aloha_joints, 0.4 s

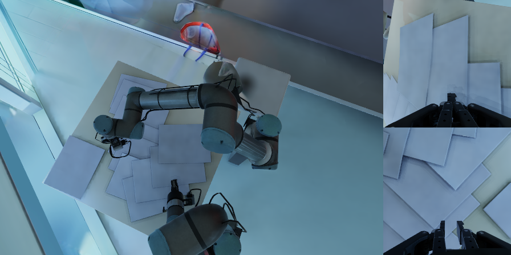R joints 105 -54 79 -121 -93 60, 670 25 92, 10 -2 -99, 70 71 5, 25. L joints 52 -69 164 -223 -105 -71, 319 116 39, 31 -56 -76, -37 67 -65, 0. Camera 203 170 1373, 11 -25 -96, -93 -38 0
[0.911, -1.197, 2.867, -3.897, -1.832, -1.244, 0.00, 1.832, -0.935, 1.386, -2.109, -1.621, 1.040, 0.28]

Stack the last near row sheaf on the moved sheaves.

[0.911, -1.197, 2.867, -3.897, -1.832, -1.244, 0.00, 1.693, -1.159, 1.766, -2.235, -1.602, 0.439, 0.28]
